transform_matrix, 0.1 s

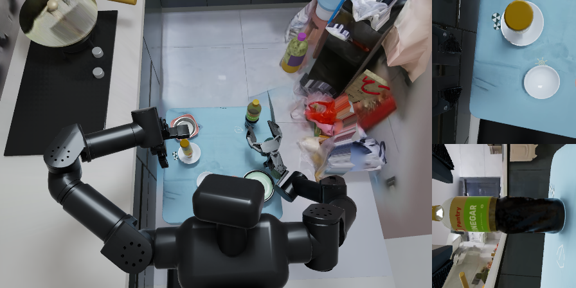R 550 -177 163, 96 26 0, -26 96 -1, 82. L 352 240 233, -19 -3 -98, -97 -17 20, 14. Camera -28 36 1380, 36 -1 -93, -4 -100 0
right matrix: 0.001 -0.264 0.964 0.550 -0.009 0.964 0.264 -0.177 -1.000 -0.009 -0.001 0.163; gripper: 0.082
left matrix: 0.169 -0.967 -0.192 0.352 -0.986 -0.166 -0.034 0.240 0.001 0.195 -0.981 0.233; gripper: 0.014

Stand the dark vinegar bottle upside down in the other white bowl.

right matrix: 0.001 -0.264 0.964 0.560 -0.006 0.964 0.264 -0.175 -1.000 -0.006 -0.001 0.163
left matrix: 0.167 -0.967 -0.194 0.352 -0.986 -0.164 -0.034 0.240 0.001 0.197 -0.980 0.233; gripper: 0.015
